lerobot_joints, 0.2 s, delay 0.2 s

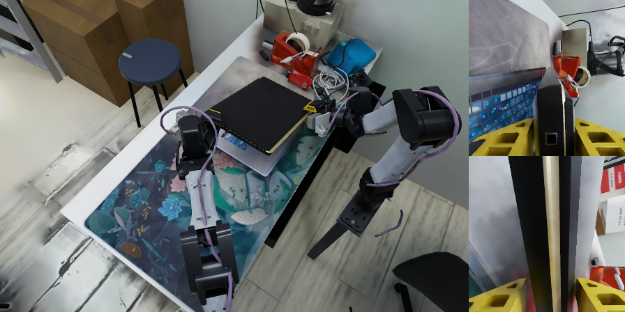R joints -42 91 22 33 -47 -94, 321 -434 66, 90 18 -40, 44 -32 84, 34. L joints -37 140 115 4 25 -73, 497 -157 158, 42 -85 -32, 2 -35 94, 25. Camera 82 221 899, 33 -38 -87, -75 -66 0
{"right_j1.pos": -41.7, "right_j2.pos": 91.2, "right_j3.pos": 22.4, "right_j4.pos": 33.0, "right_j5.pos": -46.9, "right_j6.pos": -94.4, "right_grip.pos": 36, "left_j1.pos": -37.3, "left_j2.pos": 140.1, "left_j3.pos": 114.9, "left_j4.pos": 4.2, "left_j5.pos": 24.9, "left_j6.pos": -73.1, "left_grip.pos": 27}

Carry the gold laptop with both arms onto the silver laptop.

{"right_j1.pos": -41.7, "right_j2.pos": 92.9, "right_j3.pos": 20.1, "right_j4.pos": 36.0, "right_j5.pos": -48.1, "right_j6.pos": -96.5, "right_grip.pos": 31, "left_j1.pos": -36.7, "left_j2.pos": 139.7, "left_j3.pos": 113.3, "left_j4.pos": 3.6, "left_j5.pos": 26.2, "left_j6.pos": -72.5, "left_grip.pos": 0}
